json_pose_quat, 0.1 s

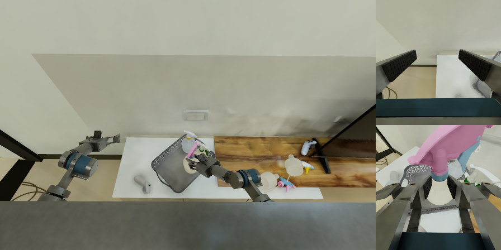R 471 -21 167, 57 43 -70, 60 -80 1, 34. L 562 406 244, 72 2 -70, 2 -100 -1, 93. Base. Camera 53 0 1041, 59 0 -81, 0 -100 0
{"right": {"position": [0.471, -0.021, 0.167], "rotation": [0.120, -0.873, -0.294, -0.369], "gripper": 0.034}, "left": {"position": [0.562, 0.406, 0.244], "rotation": [0.009, -0.921, -0.006, -0.389], "gripper": 0.093}, "base": [0.000, 0.000, 0.000]}

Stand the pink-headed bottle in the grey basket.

{"right": {"position": [0.471, -0.020, 0.167], "gripper": 0.027}, "left": {"rotation": [0.009, -0.921, -0.006, -0.388]}}
